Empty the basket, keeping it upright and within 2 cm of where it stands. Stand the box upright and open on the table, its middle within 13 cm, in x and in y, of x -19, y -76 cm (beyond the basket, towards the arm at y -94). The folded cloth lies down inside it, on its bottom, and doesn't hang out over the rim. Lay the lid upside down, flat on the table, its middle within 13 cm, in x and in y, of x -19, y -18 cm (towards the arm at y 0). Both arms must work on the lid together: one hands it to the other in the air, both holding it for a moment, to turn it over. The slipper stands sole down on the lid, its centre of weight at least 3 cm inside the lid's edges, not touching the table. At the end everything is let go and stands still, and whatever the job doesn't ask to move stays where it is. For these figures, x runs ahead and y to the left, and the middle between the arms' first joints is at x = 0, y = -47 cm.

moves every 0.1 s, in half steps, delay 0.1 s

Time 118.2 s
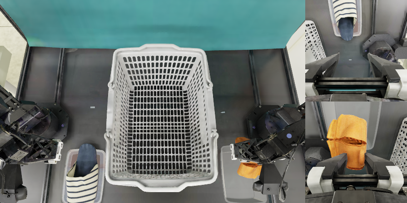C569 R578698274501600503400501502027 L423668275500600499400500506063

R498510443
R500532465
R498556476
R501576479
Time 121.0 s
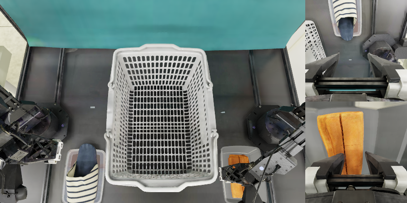C569 R579732264501600502400501501039 L423668275500600499400500506063

R496442499
R493430498
R493422496
R493400498
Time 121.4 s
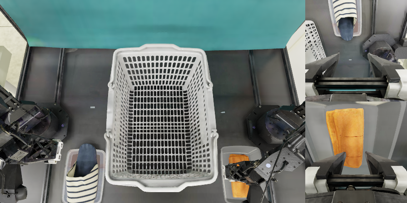C569 R579724264502600503400502501039 L423668275500600499400500506063

R494382499
R494368510497500503523
R497366519497502503523
R497366532497502503513
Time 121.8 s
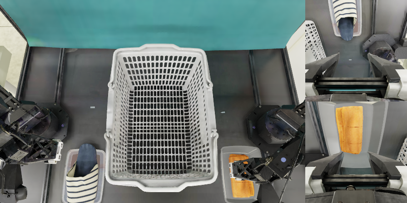C569 R579705265502600503400502501055 L423668275500600499400500506063

R500368541
R503374545
R502380543
R502404533
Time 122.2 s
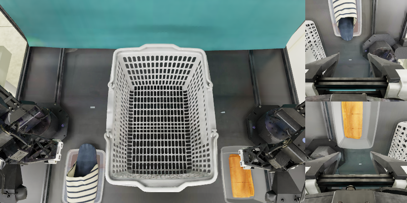C569 R581683272501600502400501501062 L423668275500600499400500506063

R500424527
R499456515
R498478507
R496490501
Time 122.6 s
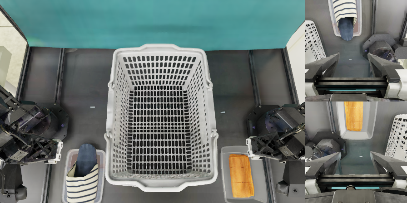C569 R582673276501600502400501501062 L423668275500600499400500506063

R494490499
R494492499
R494492501
R494494499
